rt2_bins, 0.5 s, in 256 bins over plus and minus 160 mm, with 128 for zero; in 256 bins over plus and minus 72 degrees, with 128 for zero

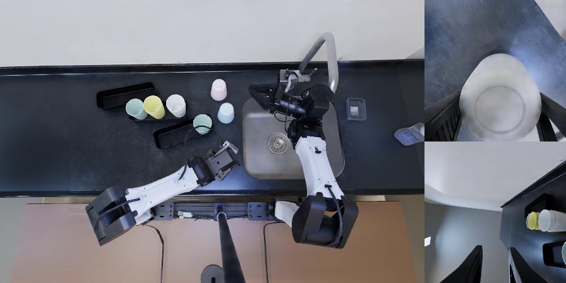R 386 -136 299, 42 90 -6, 9 -11 -99, 25. L 190 -39 70, 27 -23 -94, -66 -75 -1, 61. Camera 89 -20 875, 23 1 -97, 0 -100 -2

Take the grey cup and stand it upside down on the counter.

0 128 128 128 128 128 128 186 128 129 130 129 128 128 49
